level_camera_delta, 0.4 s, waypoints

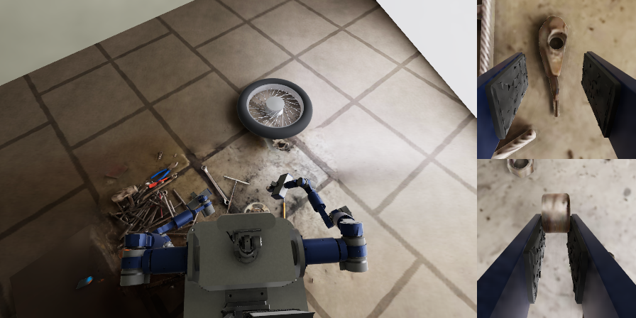R 206 1563 647, -44 87 22, 44 0 90, 15. L -270 1559 571, -28 91 31, 74 0 68, 40. Camera 1600, 0 87 49, 100 0 0

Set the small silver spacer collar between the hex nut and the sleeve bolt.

R500515501500500500485 L500518501500499500485
